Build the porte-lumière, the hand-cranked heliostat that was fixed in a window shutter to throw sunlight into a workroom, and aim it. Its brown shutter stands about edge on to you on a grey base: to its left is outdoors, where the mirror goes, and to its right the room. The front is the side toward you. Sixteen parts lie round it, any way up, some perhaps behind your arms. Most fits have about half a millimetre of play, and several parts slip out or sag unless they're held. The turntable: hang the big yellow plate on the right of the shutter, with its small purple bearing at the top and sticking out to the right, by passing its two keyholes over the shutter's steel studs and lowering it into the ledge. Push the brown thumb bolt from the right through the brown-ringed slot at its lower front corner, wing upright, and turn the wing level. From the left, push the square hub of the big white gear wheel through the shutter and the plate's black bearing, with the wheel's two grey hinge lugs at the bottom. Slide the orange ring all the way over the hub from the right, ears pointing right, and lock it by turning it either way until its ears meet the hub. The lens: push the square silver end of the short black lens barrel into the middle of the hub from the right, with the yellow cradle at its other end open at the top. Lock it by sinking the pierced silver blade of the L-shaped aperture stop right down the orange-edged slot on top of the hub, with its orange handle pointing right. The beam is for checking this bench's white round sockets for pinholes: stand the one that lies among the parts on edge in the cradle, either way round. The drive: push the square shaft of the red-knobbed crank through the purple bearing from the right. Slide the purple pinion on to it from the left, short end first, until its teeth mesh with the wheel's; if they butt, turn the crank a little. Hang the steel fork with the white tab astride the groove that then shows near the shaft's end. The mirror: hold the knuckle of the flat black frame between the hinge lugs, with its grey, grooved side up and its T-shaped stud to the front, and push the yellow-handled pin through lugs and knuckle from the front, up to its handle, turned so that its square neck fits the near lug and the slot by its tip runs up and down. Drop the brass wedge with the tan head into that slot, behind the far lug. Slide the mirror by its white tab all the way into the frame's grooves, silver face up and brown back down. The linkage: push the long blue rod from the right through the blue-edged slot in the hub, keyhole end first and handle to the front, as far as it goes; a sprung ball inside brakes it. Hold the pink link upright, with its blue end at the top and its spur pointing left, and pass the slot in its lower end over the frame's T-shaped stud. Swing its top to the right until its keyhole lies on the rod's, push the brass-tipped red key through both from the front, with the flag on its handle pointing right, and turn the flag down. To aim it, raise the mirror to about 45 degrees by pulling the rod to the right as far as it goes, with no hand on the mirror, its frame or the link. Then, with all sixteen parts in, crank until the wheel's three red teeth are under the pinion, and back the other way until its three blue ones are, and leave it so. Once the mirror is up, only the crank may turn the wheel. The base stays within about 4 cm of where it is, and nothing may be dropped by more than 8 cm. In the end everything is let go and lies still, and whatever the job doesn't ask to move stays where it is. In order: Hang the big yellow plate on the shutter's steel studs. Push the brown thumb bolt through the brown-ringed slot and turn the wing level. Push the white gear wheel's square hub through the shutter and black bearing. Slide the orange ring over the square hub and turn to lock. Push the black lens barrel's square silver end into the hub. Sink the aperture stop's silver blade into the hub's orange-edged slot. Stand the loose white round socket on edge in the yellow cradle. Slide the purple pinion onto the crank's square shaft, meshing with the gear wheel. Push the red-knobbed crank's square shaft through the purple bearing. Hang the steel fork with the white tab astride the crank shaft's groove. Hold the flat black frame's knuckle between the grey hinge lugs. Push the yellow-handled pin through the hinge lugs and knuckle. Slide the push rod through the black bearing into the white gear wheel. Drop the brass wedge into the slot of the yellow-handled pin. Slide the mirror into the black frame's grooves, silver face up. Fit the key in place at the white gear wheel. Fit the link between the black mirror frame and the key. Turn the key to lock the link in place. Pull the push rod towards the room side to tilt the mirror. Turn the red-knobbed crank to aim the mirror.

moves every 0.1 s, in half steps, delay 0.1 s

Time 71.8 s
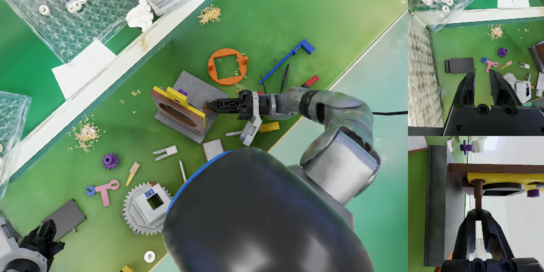C579 R503673305400503498497400500008e564633289 L430646241486583554583480553020e460610187

R501494496
R501494496
R503496494497500503514 L494508503499504516540
R503500494497498503509 L490518504500510531540
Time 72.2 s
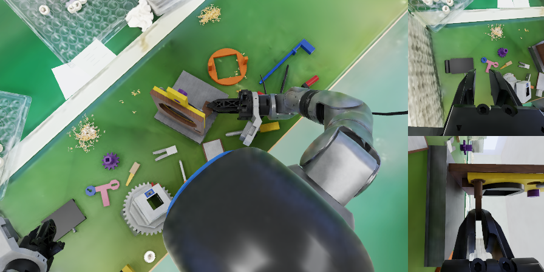C579 R503673305400502498498400501009e564633289 L430647241485583554583481553027e460610186

R501504496499498499505 L489514511503516542540
R504512499 L489502517506520545523
R521510498 L492488526510522544510
R538510498 L497486528510524541500
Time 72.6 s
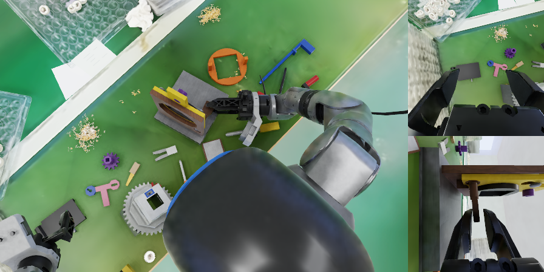C579 R503671305400498498502400502017e564633289 L429650243474578557589497545075e464615184

R549512498500500494500 L503480531512528539500
R552514498501500493500 L506478531513528538500
R549502498491504492500 L510476532513530538500
R548488497484508490500 L514474534514530537500
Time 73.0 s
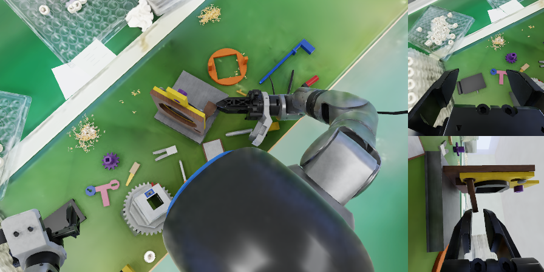C579 R510670304400496498503400503017e567631289 L430648247468568566594515531076e467616181

R537464486473508490500 L519474532513530535500
R525444483467508490500 L519474530512528531500
R514448483474504492500 L516480524510522524500
R494452472476500487500 L517482520509520523500
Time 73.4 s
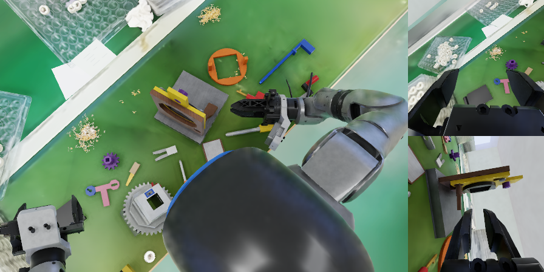C579 R517663301400501502500402520017e577623288 L432643252467556576593531517076e469617180

R483456461476496482500 L520484520509520523500
R483458461477496483500 L519484518507520521500
R471468455479496476500 L521480521509522525500
R466478447478494468500 L524478521510526530500
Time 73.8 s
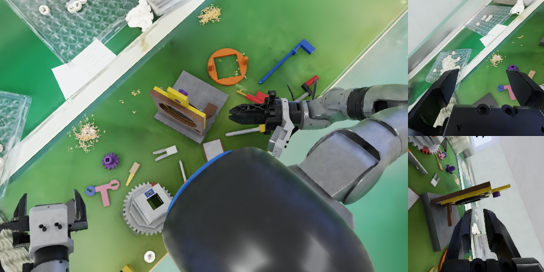C579 R514654294400508499493406534017e583614288 L434640256469548582590543509076e470618179

R476490462484496473500 L521486515507520521500
R478502468486496472500 L523486514509520523500
R481514468484498462500 L523486514509522525500
R484522465481498454500 L526482517510526532500
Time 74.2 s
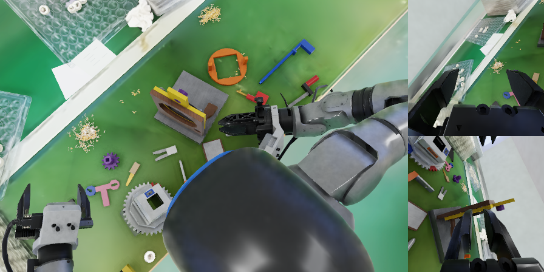C579 R509651287402521494478413544017e584608289 L437636259474539588583556500076e471618179

R490530468480500452500 L527482518510528532500
R497540472478502454500 L527486515512528534500
R503544475478504454500 L528486514510528535500
R508550474474506452500 L528490511510526535500
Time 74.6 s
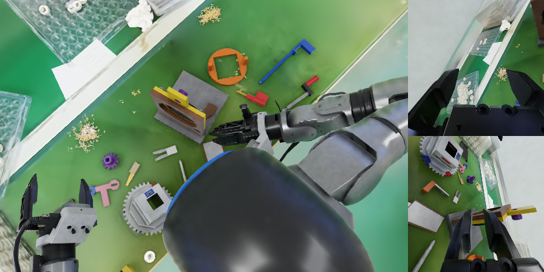C579 R505654283410542491460426553017e583607290 L441633262482528594569572492076e472620179

R512550473471506452500 L526492511510526535500e503520508
R512552470467506456500 L523496511510526535500
R511550466466506458500e490544490 L521500510509526537500
R505548460463506461500 L521504507506526537500
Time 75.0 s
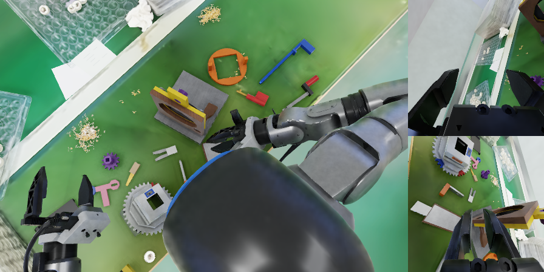C579 R504660279420559487449445566017e581613290 L444631264491519598550586488076e471623181

R500546458460504464500 L518504507507524535500
R490542451456502468500 L513504507510524535500
R480538444453502471500 L510506507510524535500
R471532441457500475500 L504506507509522534500
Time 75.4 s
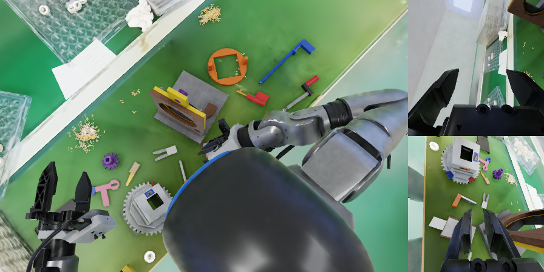C579 R499664273428564475446469578017e576623289 L445630266501513599526596487076e469625184

R465526438460498478500 L500506506509520534500
R481522454473496482500 L501506504507514521500
R478516456477496486500 L504508501503508508500
R470508454480494489500 L506506500
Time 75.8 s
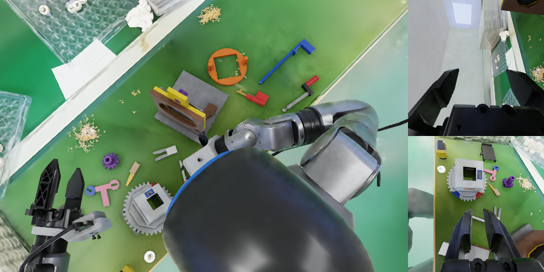C579 R491665265431563463445488583017e565634288 L444631267509509599506599490076e466626188

R463502449479494493500 L506500500
R486510466487494490500 L506498500
R490510470490496493500 L507498501
R487504470491494494500 L504498501
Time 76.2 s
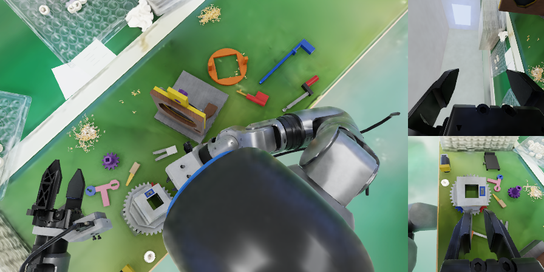C579 R484664259432559457444496583017e558638286 L445631267510509599506599490076e466627188

R486502469491494494500 L504498501
R490504476494494494500
R494506477494496494500
R498506482494496494500
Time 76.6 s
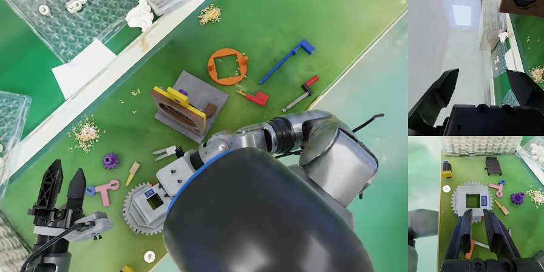C579 R480663256432557455444498583017e553640285 L445631267510509599506599490076e466627188

R500510483496496496500
R498514484497494494500
R496512482497494497500
R494512480497494497500
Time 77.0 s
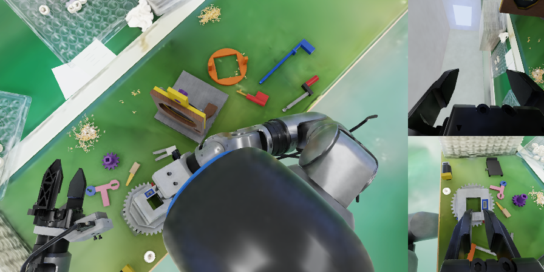C579 R478664254432557454444499583017e551641284 L445631267510509599506599491076e466627188

R498512484
R503510486499496496540
R507506490499496496540
R506506491499496496540
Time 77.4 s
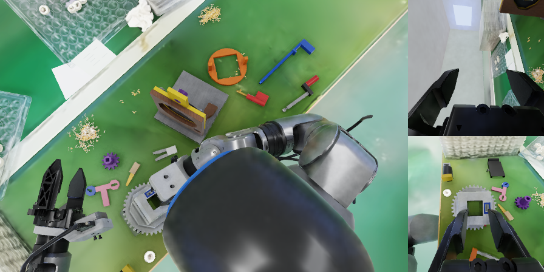C579 R477665253432557453443500582041e550641284 L445631267510509599506599491076e466627188

R506506491500496497523
R506506491500496497510
R506504494
R504504496
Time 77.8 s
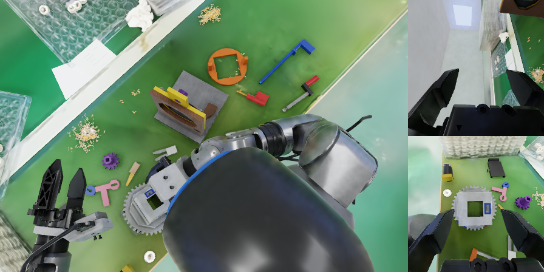C579 R477665252433557453443500582073e550641284 L445631267510509599506599491076e466627188

R503502497
hold
hold
hold
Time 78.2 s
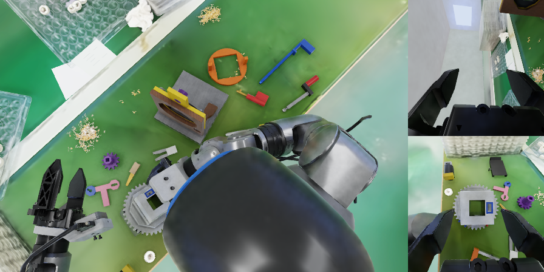C579 R478665252434558452442501582073e550641283 L445631267510509599506599491076e466627188

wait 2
R494508494
R490518490500498500500
R484524490
R484526490500496500500
R482522490
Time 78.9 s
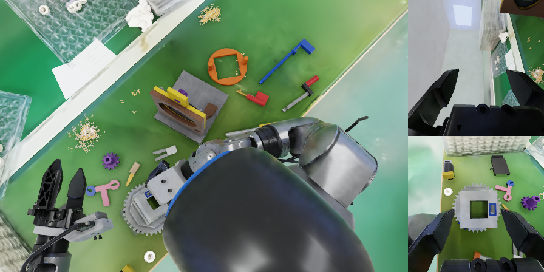C579 R476668251434558451442502581073e548642282 L445631267510509599506599491076e466627188

R480522489
R482516490
R486514492
R490510496
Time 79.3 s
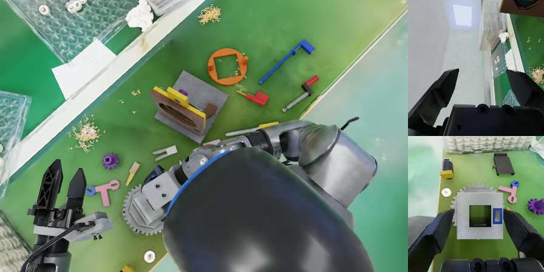C579 R474672248435558450441502580073e546643281 L445631267510509599506599491076e466627188

R491506497
R493502499
R494498500
R496498501500500503460
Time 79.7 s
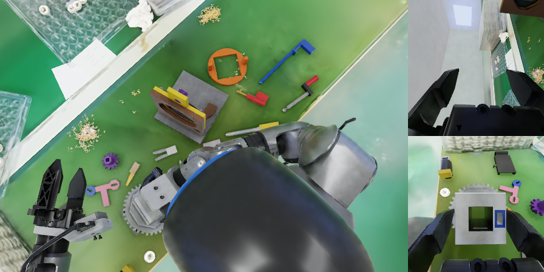C579 R473673248435558451441502580073e545643280 L445631267510509599506599491076e466627188

R496498501500500503460
R496498501500500503460
R497498500500500503460
R497498500501500501460
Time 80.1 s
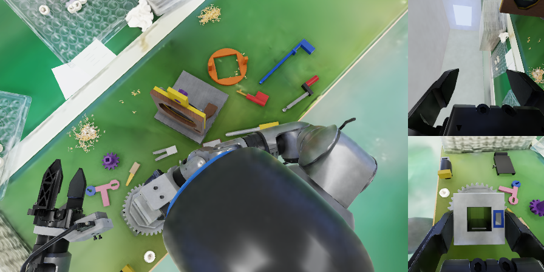C579 R473673248435558451441502580060e545643280 L445631267510509599506599491076e466627188

hold
hold
R499488501
R499476501
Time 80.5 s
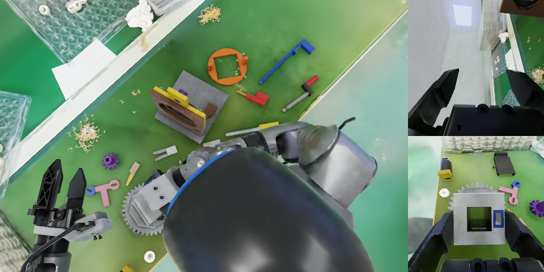C579 R472673248435558451440501580060e545643280 L445631267510509599506599491076e466627188

R501454499
R499434499
R494446500
R496468499
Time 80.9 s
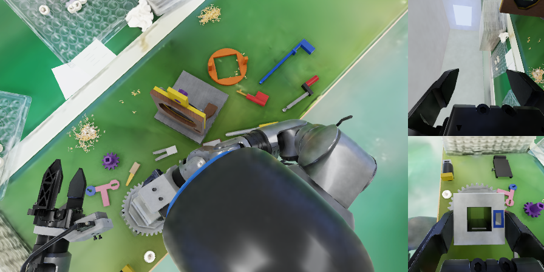C579 R473668248436560452440500580060e544643281 L445631267510509599506599491076e466627188

R497486497
R496488499
R496488499496500504490
R496488499496500504490
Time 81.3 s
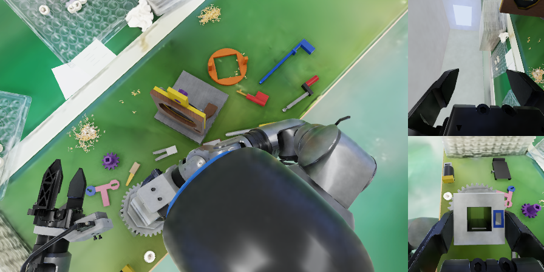C579 R473666248436560452440500580060e543642281 L445631267510509599506599491076e466627188

R496488499
R499494499
hold
hold
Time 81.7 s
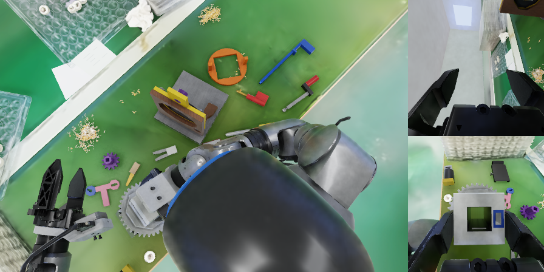C579 R472665248435558451441500580060e543642281 L445631267510509599506599491076e466627188

hold
hold
R500488497484504499490
R501476493469506497490
R503464494459508496490
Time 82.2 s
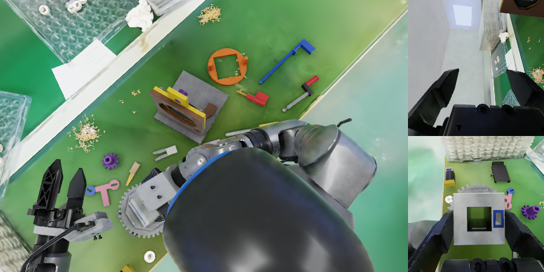C579 R473664247434556449442505581060e544643281 L445631267510509599506599491076e466627188

R504460496458508498490
R507458501458508498490
R510458501455508498490
R513456507456506499490
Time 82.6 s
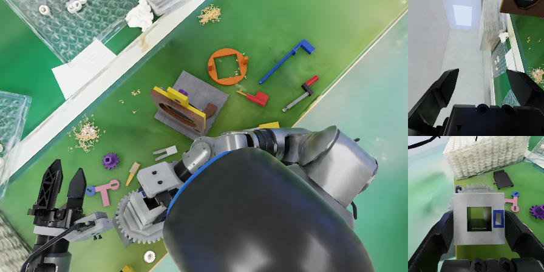C579 R473657247431543441447527581060e546644277 L445631267510509599506599491076e466627188

R514454508455506500490
R519454515455504500490
R521452515453504502490
R528450520455504503490
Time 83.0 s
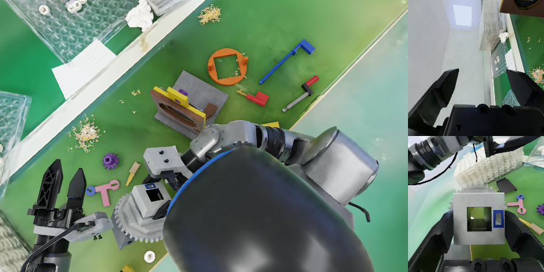C579 R475650250428526436452547574060e550644274 L445631267510509599506599491076e466627188

R534448522453502505490
R541448526453500505490
R544448529453498505490
R551450531453498505490
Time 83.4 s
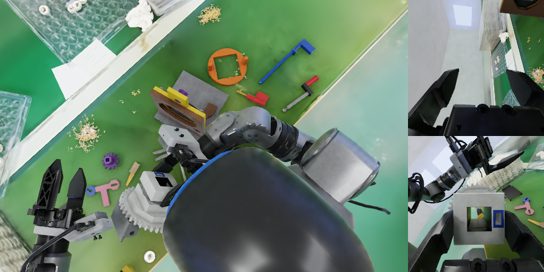C579 R480641255424506435453564561060e554644272 L445631267510509599506599491076e466627188

R555450532452496503490
R555460532452496500490
R554466533450496499490
R546482534450498496490
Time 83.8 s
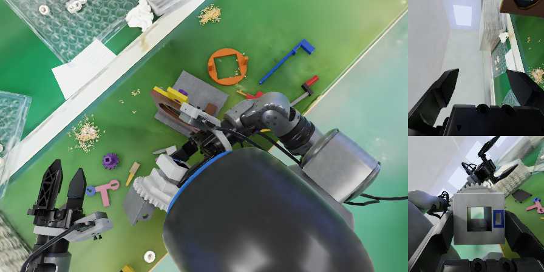C579 R489633262423488437453577543060e558644271 L445631267510509599506599491076e466627188

R540490534450500493490
R531504531450502491490
R527512532452504489490
R521522529453508488490
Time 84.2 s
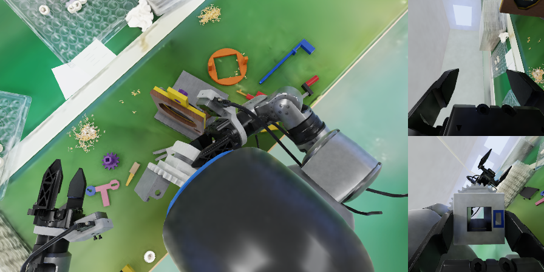C579 R494633268420476445458588523060e562643269 L445631267510509599506599491076e466627188

R519528527453508488490
R516534518456508488490 L510500470499510499500
R513536515459508488490 L518500442494522497500
R511528508467506490490e517494494 L514496440497520497500
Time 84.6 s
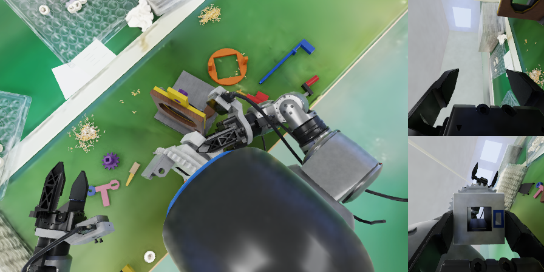C579 R496639273414472458467594505060e563642267 L447632264514510598507599489076e466626187

R510528504469506492490e517494494 L535498470500522506500
R508534500467506490490 L561508495502524513500
R507532493467504490490 L565516505497524517500
R506518491477500495490 L568522514495522520500
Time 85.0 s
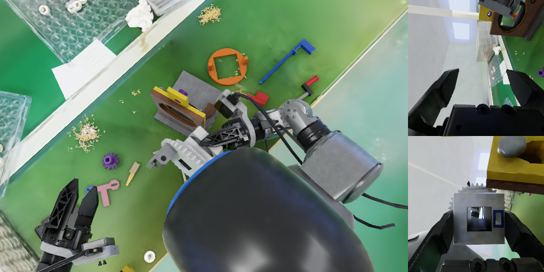C579 R498645276409472470473596493060e565642265 L454632259527511595503599487076e467624185

R504504490486496500490 L568526522495518523500
R504498490490496502490 L572532526496516524500
R503498489492494503490 L570532523495514523500
R503496489493494501490 L561528518495512520500
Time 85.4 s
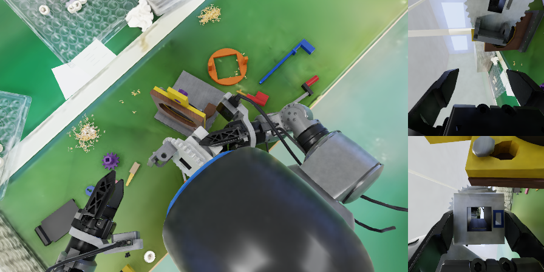C579 R498647276408473473475596489060e565642264 L466636263537516592489599487076e470629186

R506498489493494501490 L552522515495510517500
R503496491493496501490 L537518511496508513500
R503498494 L531514508496506510500
Re509496506 L527512507497504509500
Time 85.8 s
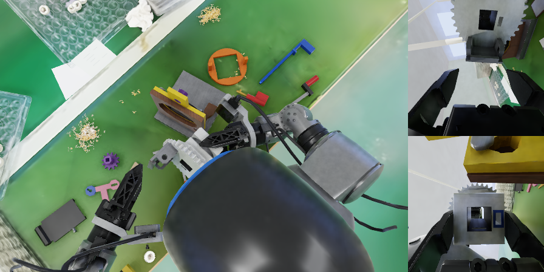C579 R498646275408472472475596486060e566641264 L474639266540521589480597486076e472632187

L527510507499504507500
L521510504497504506500
L520510503499504504500
L520508503
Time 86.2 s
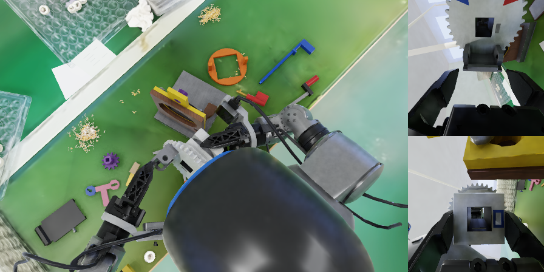C579 R498646275409471472474595485060e566641265 L478639267541522588476596487076e473633187

L520508503499504504500
L520508503496504504500
L516508501
L510506501
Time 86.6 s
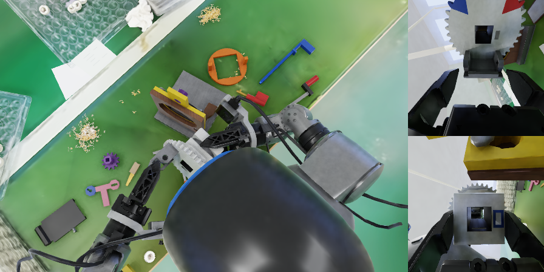C579 R498646275409471472474595485060e566641265 L481640267542524588474596487076e474634187

L506504500
L503506500
L503506500
L504506499
L503504500
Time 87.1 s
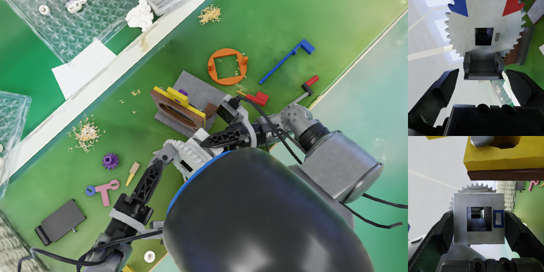C579 R498646275409471472474595485060e566641265 L481640267542524587473595486076e474634187

hold
hold
hold
hold
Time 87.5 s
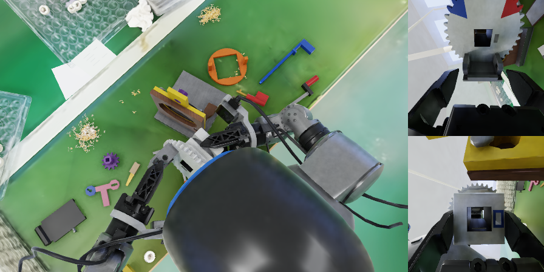C579 R498646275409471472474595485060e566641265 L482641267542525587473595486076e474634188

L503502511503500500500
L504504521504500499500
L502506518
L502508516
L503506514
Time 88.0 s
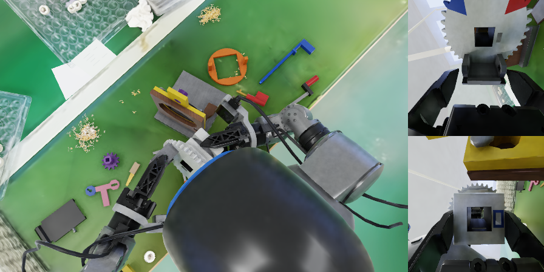C579 R498646275409471472474595485060e566641265 L482641270543523588474596488076e474636190

L506506517
L503506511
L503506511
L504504513
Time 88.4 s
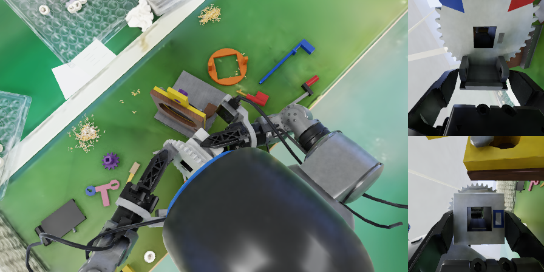C579 R498646275409471472474595485060e566641265 L483642272543522588474596488076e474638192

L503502511
L501504507
L501504507
L500502506
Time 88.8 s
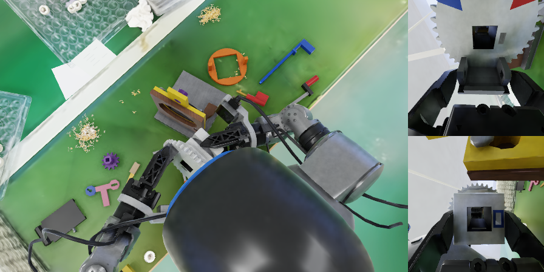C579 R498646275409471472474595485060e566641265 L484642274543523588474596488076e474638193

hold
L499500501501500499460
L499500501501500499460
L500500500500500500460
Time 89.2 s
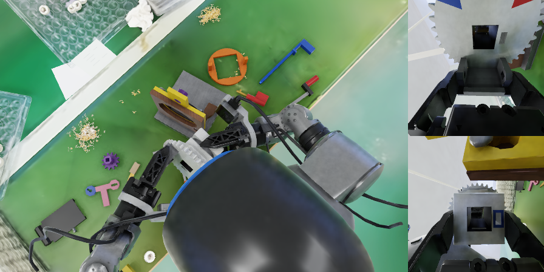C579 R498646275408471472475596485060e566641265 L484643274543522588474596488065e474639194

L500498500500500500460
L500498500500500500460
hold
hold
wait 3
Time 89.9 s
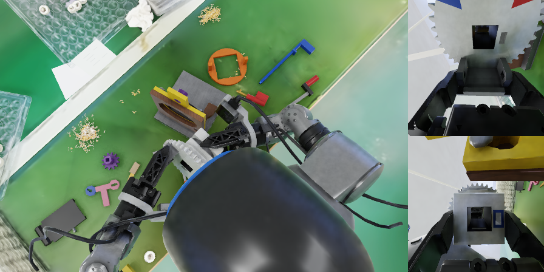C579 R498646275408471472475596485060e566641265 L484643274543522588474596488065e474639194

hold
R500500500500500500514
R500500500500500500509
R500500500500500500506
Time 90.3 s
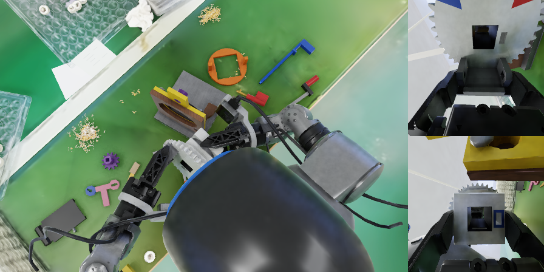C579 R498646275409471472474595485065e567641265 L484643274543523588474596488065e474639194

R499504499
R499504499
R499504499
R507506501
R516508504
R528514508
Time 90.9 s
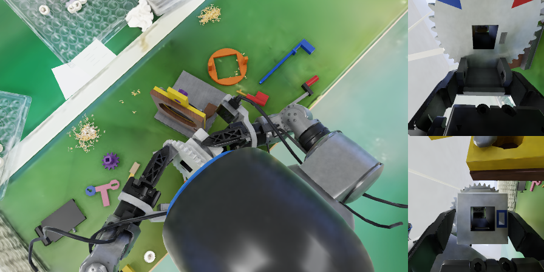C579 R499645275409470472473595484069e567641265 L484643274543523587474596488065e474639194

R534518511
R530516510
R526514508
R523514505
